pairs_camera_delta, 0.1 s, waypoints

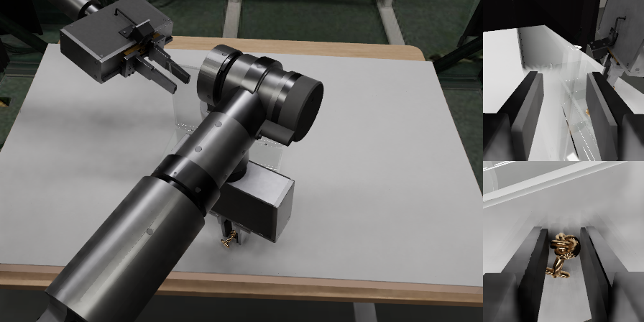R -11 103 664, 3 61 79, 87 38 -32, 16. L -98 -120 681, 77 61 -17, -57 56 -60, 23. Camera 585, 2 -65 -76

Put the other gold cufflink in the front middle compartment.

R: position x=-1 y=+0 z=+1 rotation rx=-0.2 ry=+0.2 rz=-0.1 grip=-10 | L: position x=+0 y=+0 z=-2 rotation rx=+0.2 ry=+0.5 rz=+0.1 grip=-1
